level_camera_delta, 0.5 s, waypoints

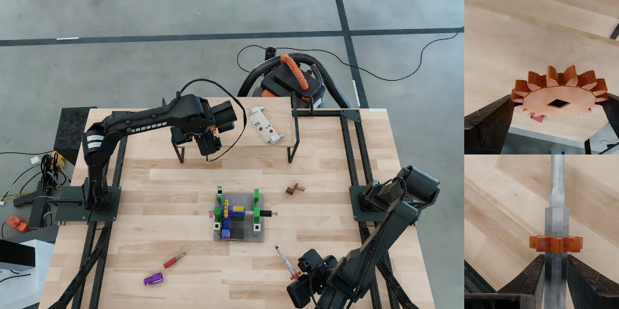R 186 985 42, -44 90 4, 79 36 50, 16. L -106 841 491, 0 91 42, -96 11 -24, 70. Camera 1042, -2 90 43, 100 2 0

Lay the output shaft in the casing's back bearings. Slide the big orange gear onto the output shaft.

R500500500500500500488 L487497444457458468488
